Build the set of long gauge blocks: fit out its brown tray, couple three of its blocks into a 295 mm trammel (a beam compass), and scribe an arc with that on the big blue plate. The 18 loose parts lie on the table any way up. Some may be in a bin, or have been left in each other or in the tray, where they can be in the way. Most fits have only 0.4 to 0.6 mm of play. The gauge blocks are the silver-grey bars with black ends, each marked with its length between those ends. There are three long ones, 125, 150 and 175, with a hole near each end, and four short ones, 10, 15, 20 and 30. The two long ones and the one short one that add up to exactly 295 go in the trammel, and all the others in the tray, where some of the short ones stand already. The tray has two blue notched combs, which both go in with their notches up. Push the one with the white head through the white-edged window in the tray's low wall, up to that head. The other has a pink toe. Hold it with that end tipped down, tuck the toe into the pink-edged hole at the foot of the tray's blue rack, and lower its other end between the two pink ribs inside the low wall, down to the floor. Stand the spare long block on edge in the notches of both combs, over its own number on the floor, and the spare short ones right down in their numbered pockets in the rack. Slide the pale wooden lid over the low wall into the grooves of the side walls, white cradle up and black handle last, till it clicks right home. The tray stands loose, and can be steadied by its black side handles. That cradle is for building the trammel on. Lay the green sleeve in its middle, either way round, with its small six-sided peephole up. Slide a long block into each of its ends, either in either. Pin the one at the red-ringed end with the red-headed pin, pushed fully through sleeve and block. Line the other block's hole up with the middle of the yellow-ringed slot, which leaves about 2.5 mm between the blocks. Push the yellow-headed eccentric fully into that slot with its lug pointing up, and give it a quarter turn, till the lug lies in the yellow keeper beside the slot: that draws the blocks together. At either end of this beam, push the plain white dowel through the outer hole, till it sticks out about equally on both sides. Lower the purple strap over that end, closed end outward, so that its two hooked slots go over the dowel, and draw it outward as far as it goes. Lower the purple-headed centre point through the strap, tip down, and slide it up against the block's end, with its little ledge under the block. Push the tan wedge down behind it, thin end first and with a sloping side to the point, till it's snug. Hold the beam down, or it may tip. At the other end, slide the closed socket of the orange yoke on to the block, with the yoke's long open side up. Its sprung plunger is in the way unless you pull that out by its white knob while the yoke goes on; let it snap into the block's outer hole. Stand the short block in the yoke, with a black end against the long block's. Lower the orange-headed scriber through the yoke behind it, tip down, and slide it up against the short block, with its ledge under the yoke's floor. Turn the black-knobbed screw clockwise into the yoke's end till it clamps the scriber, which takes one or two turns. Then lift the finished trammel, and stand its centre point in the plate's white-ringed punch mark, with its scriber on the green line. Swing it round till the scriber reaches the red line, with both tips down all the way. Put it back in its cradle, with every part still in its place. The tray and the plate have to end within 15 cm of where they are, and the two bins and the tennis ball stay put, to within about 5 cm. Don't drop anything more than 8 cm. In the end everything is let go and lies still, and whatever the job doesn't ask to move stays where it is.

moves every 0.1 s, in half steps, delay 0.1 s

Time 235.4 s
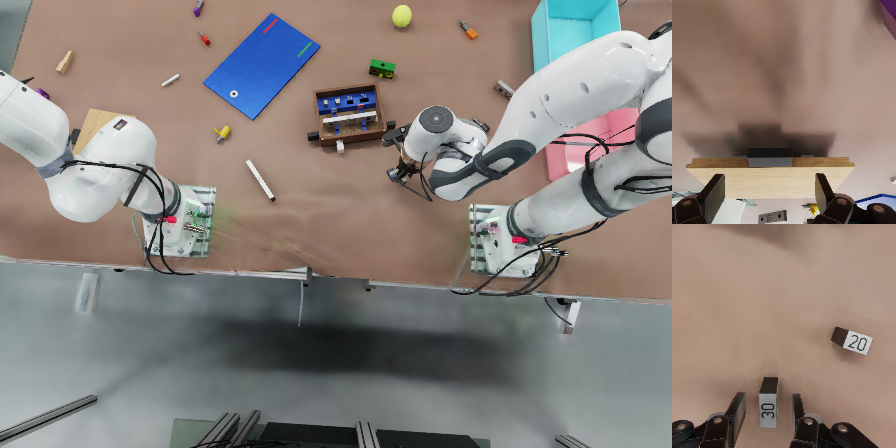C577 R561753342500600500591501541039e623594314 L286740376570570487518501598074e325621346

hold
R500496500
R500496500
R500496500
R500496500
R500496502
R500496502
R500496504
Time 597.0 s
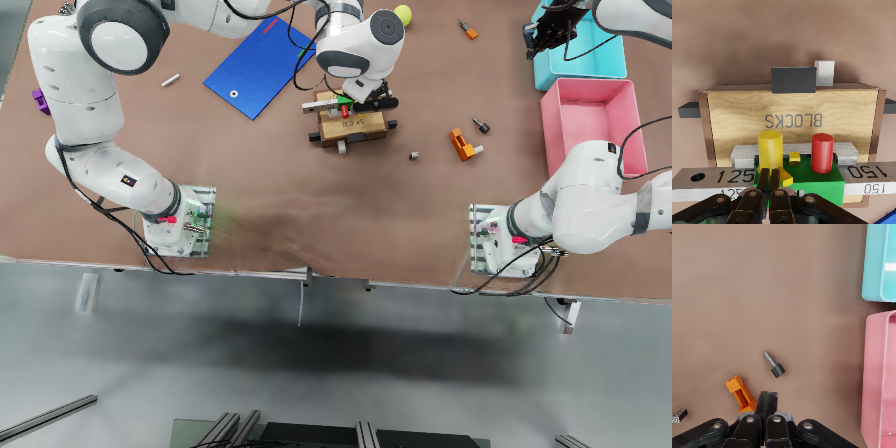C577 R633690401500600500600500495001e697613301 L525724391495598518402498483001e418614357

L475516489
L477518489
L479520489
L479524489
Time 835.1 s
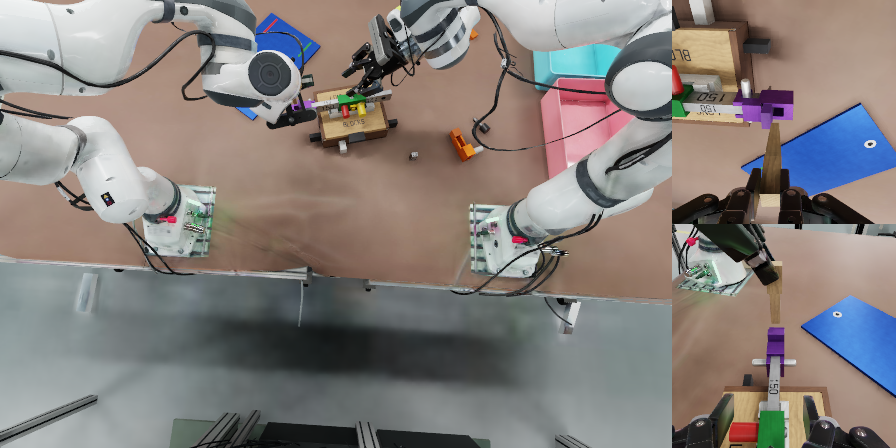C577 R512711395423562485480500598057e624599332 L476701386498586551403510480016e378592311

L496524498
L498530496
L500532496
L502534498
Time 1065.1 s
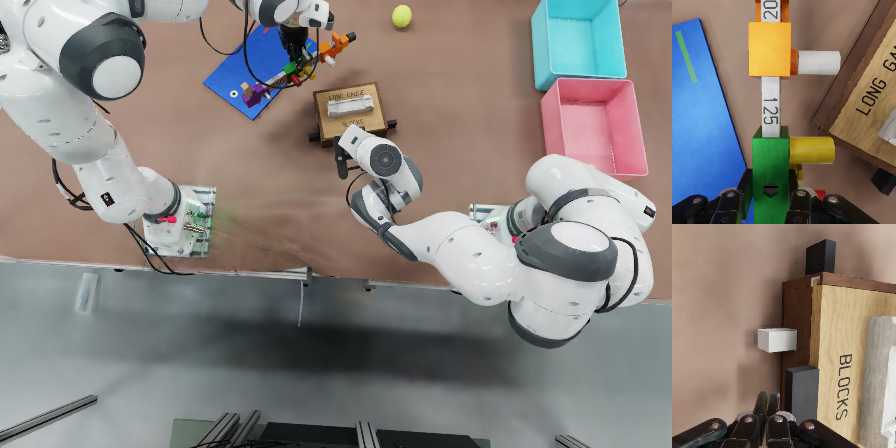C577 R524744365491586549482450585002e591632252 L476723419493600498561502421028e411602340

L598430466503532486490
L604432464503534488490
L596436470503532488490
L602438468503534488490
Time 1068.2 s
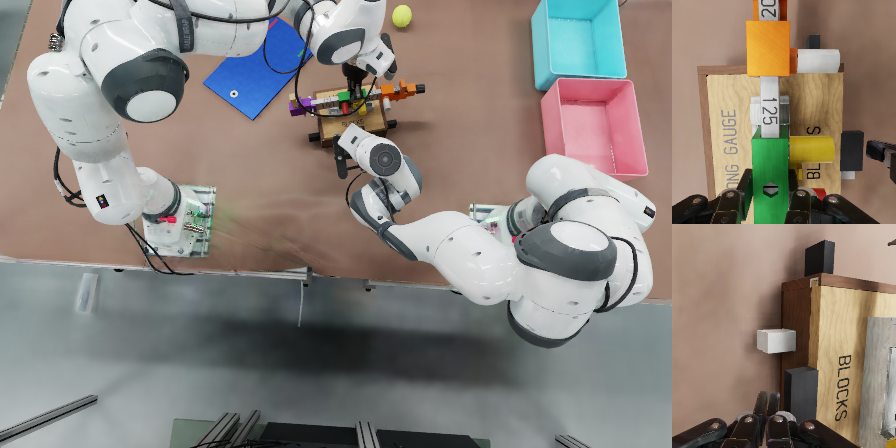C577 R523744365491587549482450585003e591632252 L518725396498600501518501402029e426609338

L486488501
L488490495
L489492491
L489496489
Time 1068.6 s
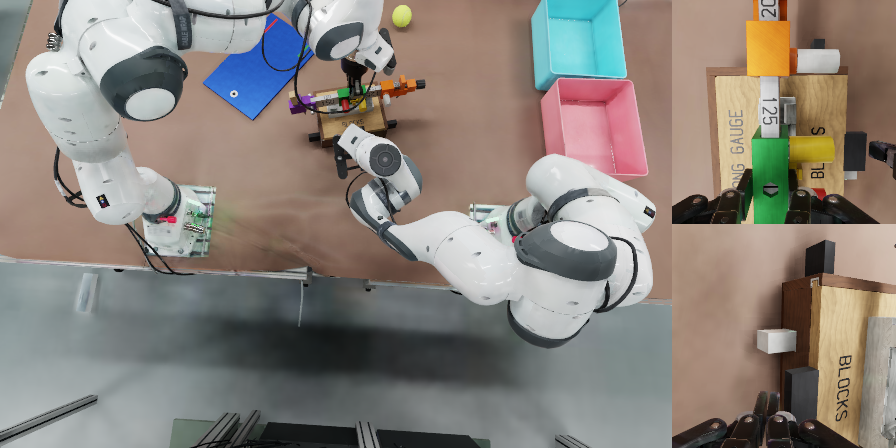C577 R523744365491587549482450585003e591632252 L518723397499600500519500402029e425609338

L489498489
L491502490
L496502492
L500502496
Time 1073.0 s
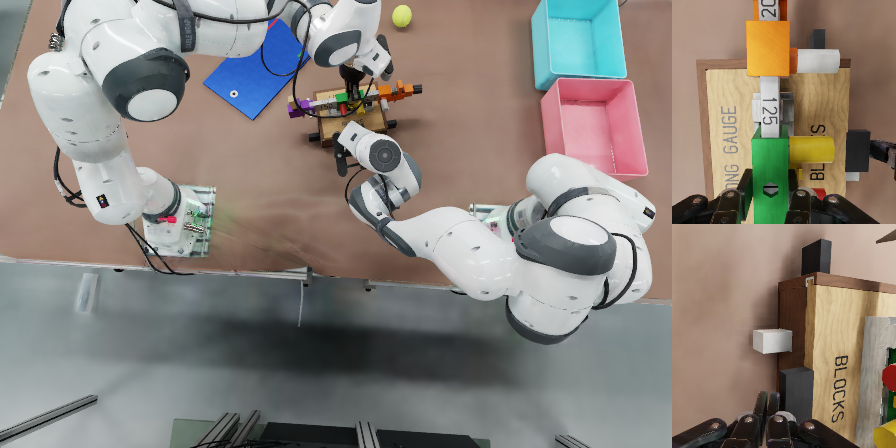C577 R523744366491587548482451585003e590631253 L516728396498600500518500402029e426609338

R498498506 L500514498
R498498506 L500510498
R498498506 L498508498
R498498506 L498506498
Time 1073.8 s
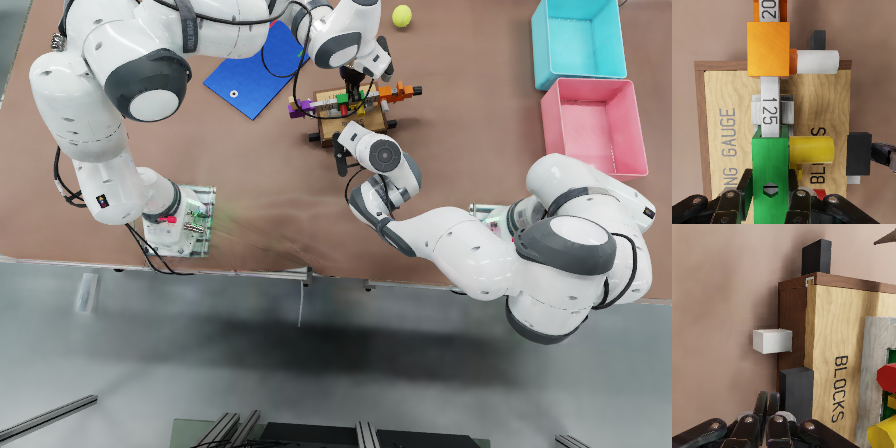C577 R523744366491587548482451585003e590631253 L517729396499600500519500402029e427610338

R498498506 L496506498
R498498506 L496504498
R498498506 L496504498
R498498506 L496504498
R498498506 L496504498500500502514
R498498506 L496504498500500502514
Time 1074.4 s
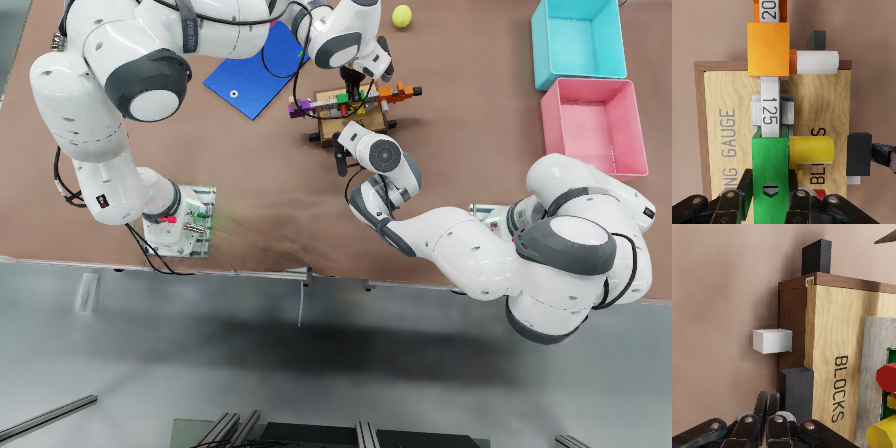C577 R523744366491587548482451585002e590631253 L517729396499600500519500402029e427610338

R498498506 L496504498500500502514
R498498506 L496504498500500502507
R498498506 L496504498
R498498506 L496504500
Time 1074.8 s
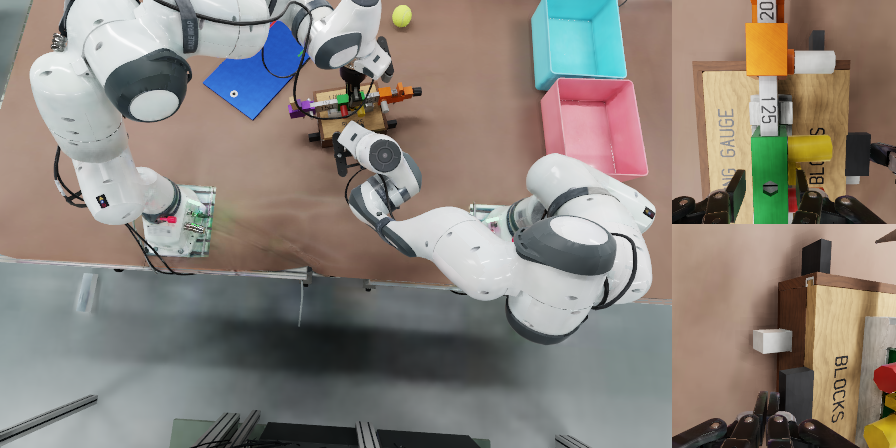C577 R523744366491587548482451585002e590631253 L517729396499600500518500402042e427610338

R498498506 L496504500
R498498506 L496504502
R498498506 L498504502
R498498506
R498498506
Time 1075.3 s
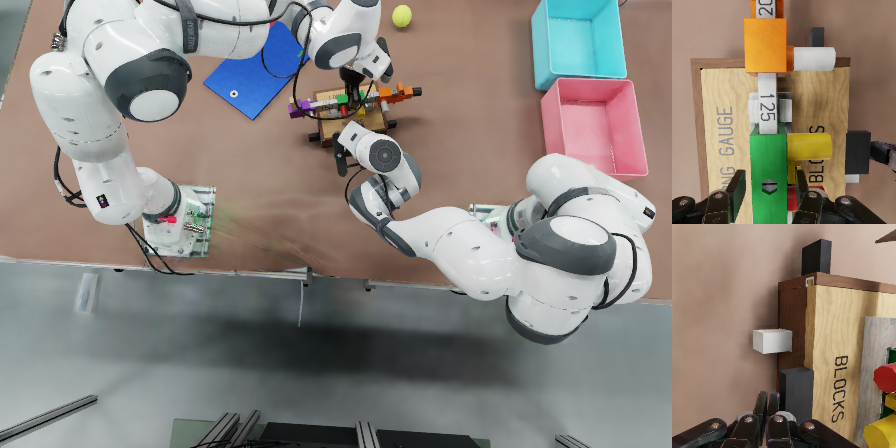C577 R523744366491587548482451585002e590631253 L516729396498600500518500402042e427610338

R498498506
R498498506
R498498506
R498498506
R498498506
R498498506
R498498506
R498498506
R498498506
R498498506
R498498506
R498498506
R498498506
R500498500 L502472502
R502500492 L502444500
R503496486502500502540 L492416504500500498540
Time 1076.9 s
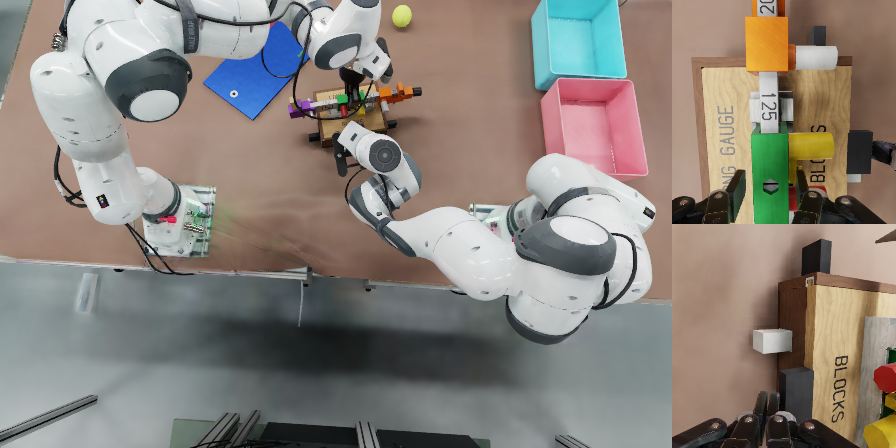C577 R523744366491587548482451585002e590631253 L517729396498600500518501402042e426610338

R507494480502500502540 L478396503498500500540
R509494477502500502540 L470402504498500500540
R521474481504502502540 L450408509498500500527
R531456484504504502533 L437416514498500502514
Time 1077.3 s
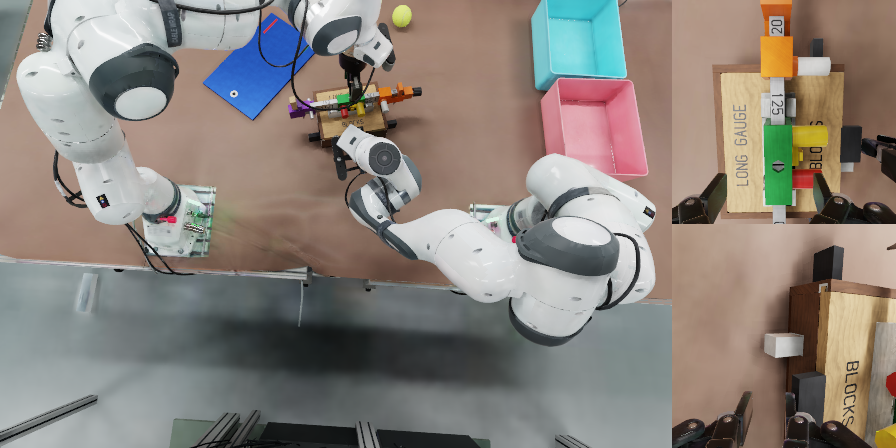C577 R523745363490588547480452586033e591630253 L516717398499600501519501402077e423607337

R539446490506504502522 L431430514
R553436479504506502510 L415426515
R566438460 L405418516496506500500
R575434447498506500500 L395408516496508500500
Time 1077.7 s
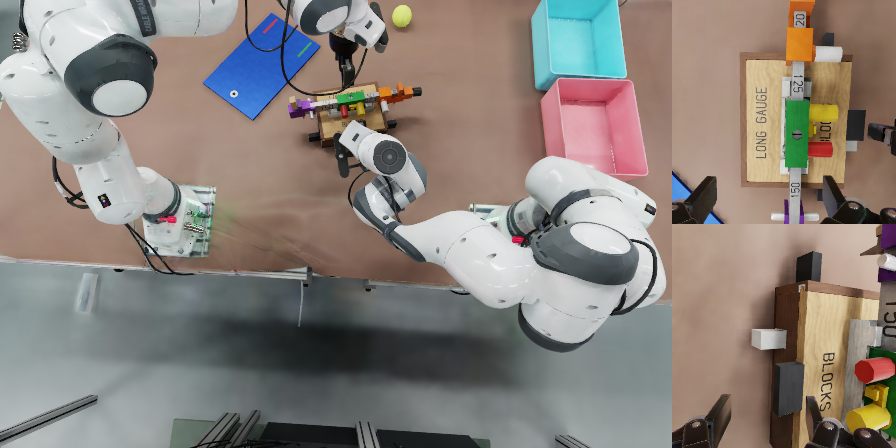C577 R524737364489586550480449584061e596629250 L509707402498600501521502402084e416603336

R579432441496506500500 L389400517496508500500
R579432441496506500500 L387398517496506500500
R579434443496506500500 L389400515496508498500
R563458456496506500500 L418432503496508498500
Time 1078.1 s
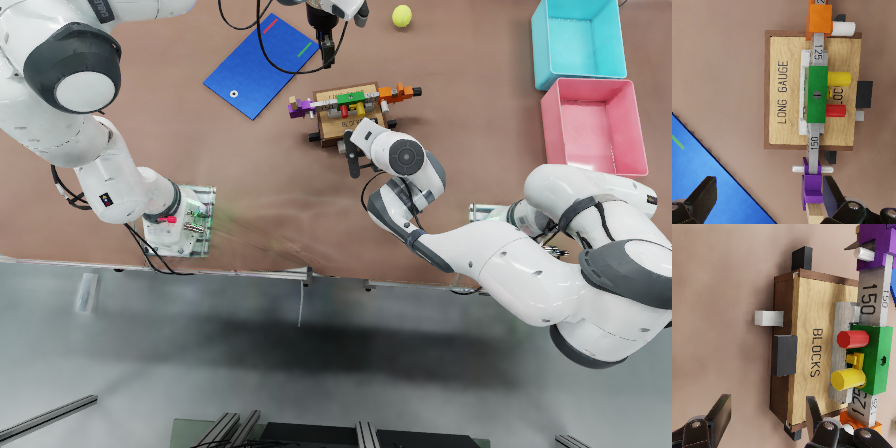C577 R531726359489586550480449584061e608625244 L496693408498600501522502402084e407598333

R548478469498506500500 L447462491496508498500
R537496480498506500500 L471488482496508500500
R529502488500506500500 L485502479496508500500
R525502488500506500500 L489504481496508500500
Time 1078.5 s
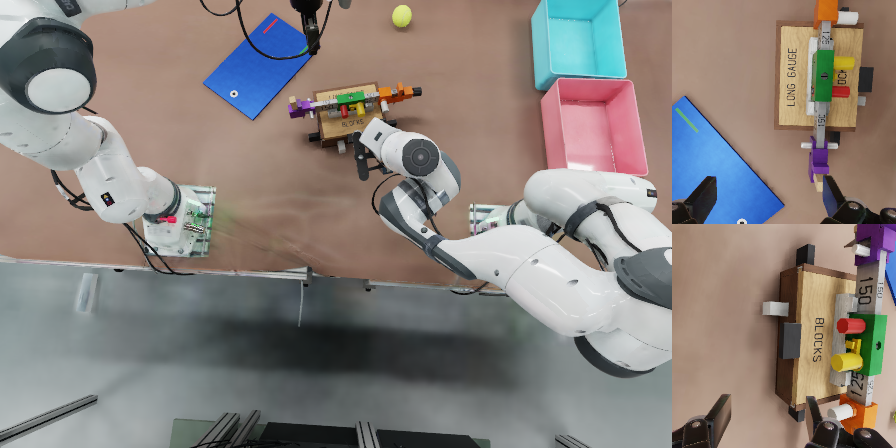C577 R534722356489587549480450584061e616624241 L489686410498600501522501402084e401596331

R523502489500506500500 L491500483498508500500
R519500487 L491496485498508500500
R515498489 L493492488
R510496493 L494492492
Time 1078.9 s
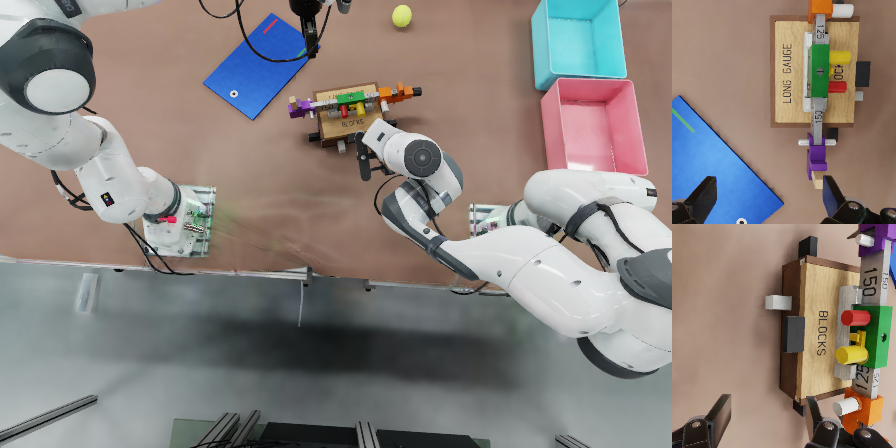C577 R537722355490587548482451585061e617623241 L488688408498600500519501402084e400596331

R504496500 L494494496
R502496504 L496498500
R500496508
R498496508
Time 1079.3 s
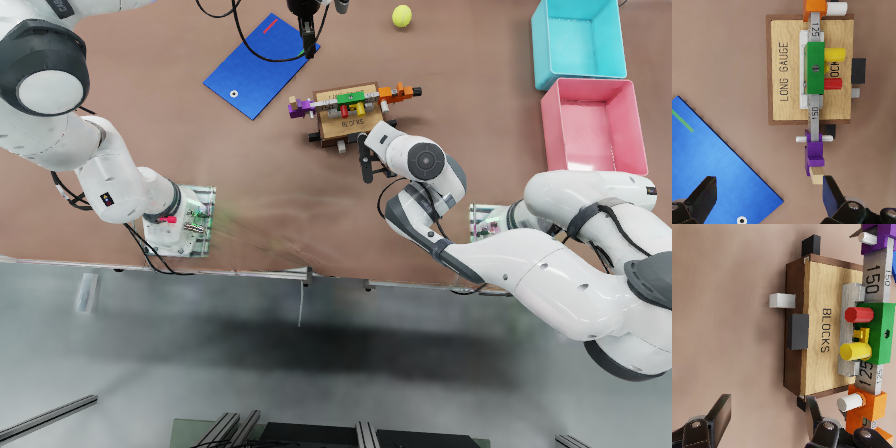C577 R538722354490587548482451585061e619623240 L487686408498600500518500402084e399595330

R498498506
R498500504 L504502500
hold
R496502502
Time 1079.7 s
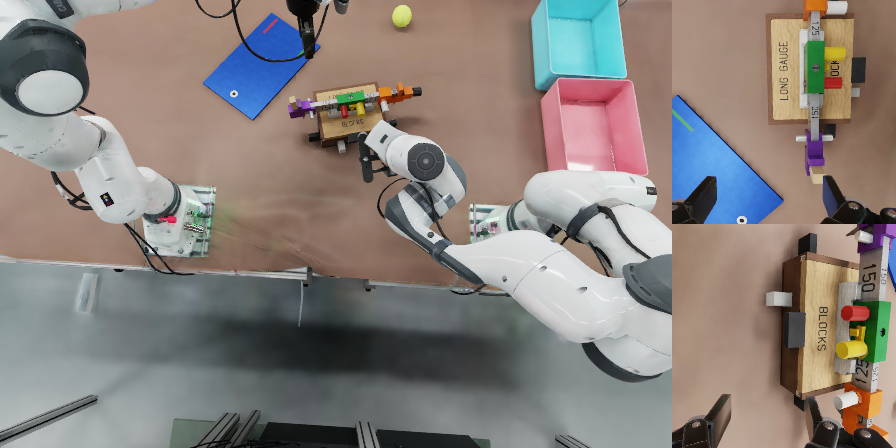C577 R538722354490586549482450585061e619624239 L487687407498600500518500402084e399595330

R496502500
R496502500
R496502500
R496502498
R496502498
R494502498
R494502498
R496502498
hold
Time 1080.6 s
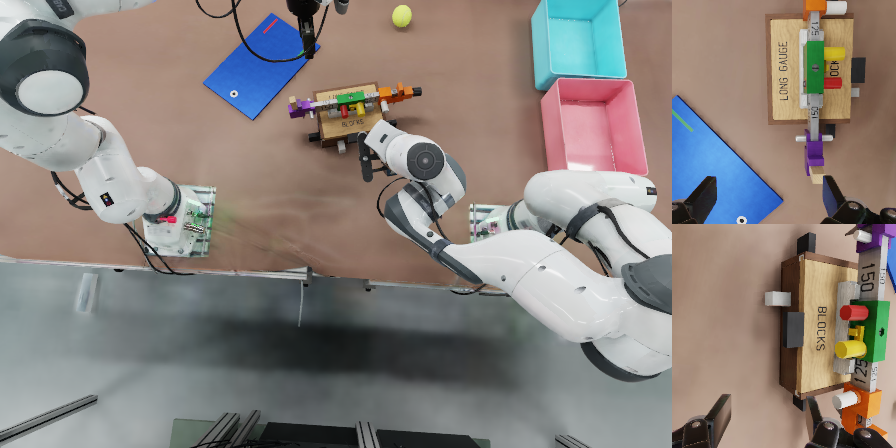C577 R538721355491586549482450585061e619625239 L487687407498600500518500402084e399595330

hold
hold
hold
hold
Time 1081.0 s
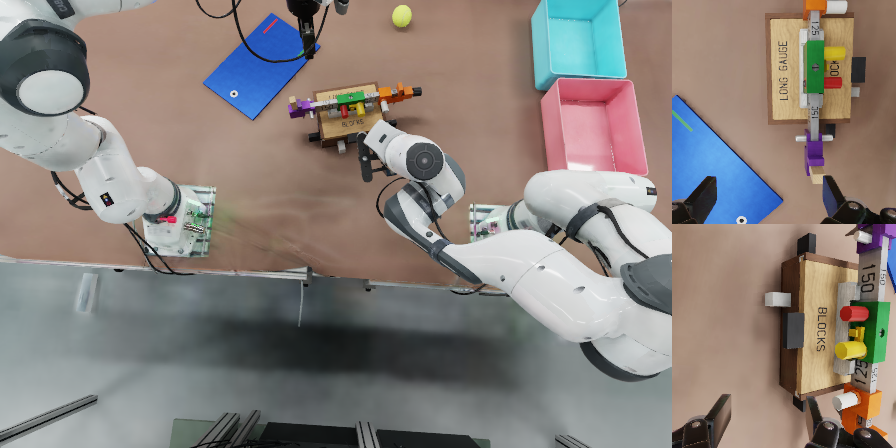C577 R538722355491586549482450585061e619625239 L487687407498600500518500402084e399595330

L502498502
L502498502
L502498502
L502498502
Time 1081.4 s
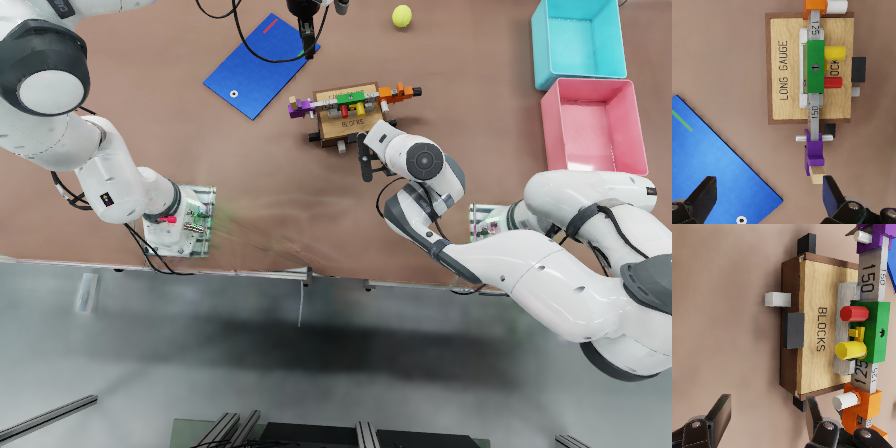C577 R538722355491586549482450585061e619625239 L487687407498600500518500402084e399595330

L502498502
hold
hold
hold
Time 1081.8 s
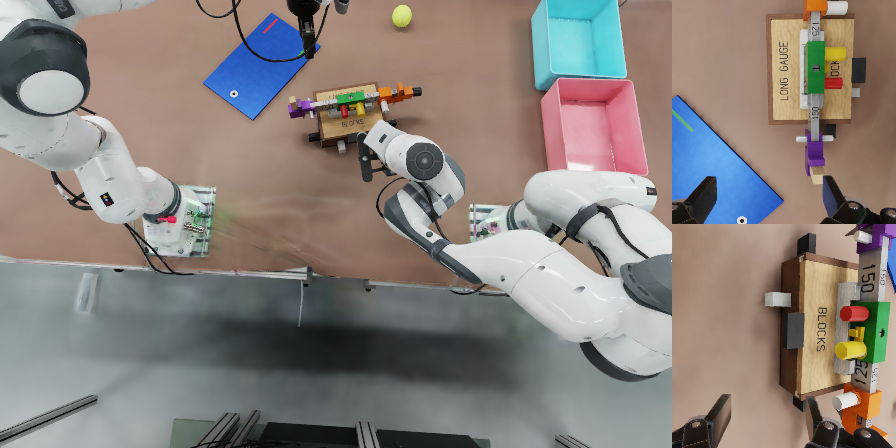C577 R538722355491586549482450585061e619625239 L487687408498600500518500402084e399595330

done
